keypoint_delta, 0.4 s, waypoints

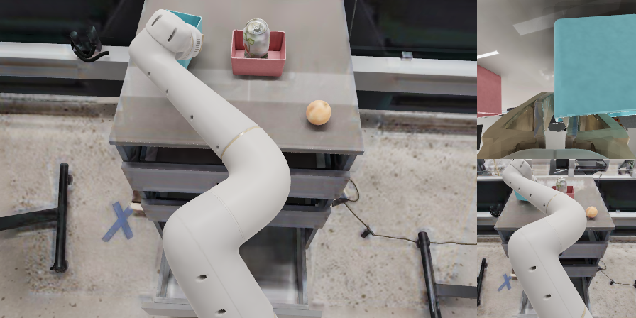R -112 707 786, 17 64 75, -95 -8 29, 2. Camera 1627, 0 86 51, 100 0 0

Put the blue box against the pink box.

R504451482502499500511500499
